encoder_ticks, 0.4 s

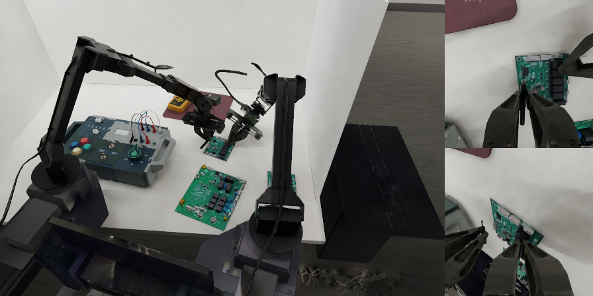R joints 12 53 -13 36 76 -14, 400 -76 24, -44 51 -74, 3 -82 -58, 0. L joints -38 34 8 -1 37 -27, 376 1 40, 13 -12 -98, -20 -98 9, 7. Camera -368 -282 819, 66 20 -72, 29 -96 0
2186,2650,1895,2458,2913,1885,0,1620,2435,2136,2038,2475,1738,7

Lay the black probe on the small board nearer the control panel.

2187,2653,1894,2458,2909,1886,0,1605,2452,2116,2009,2448,1676,0
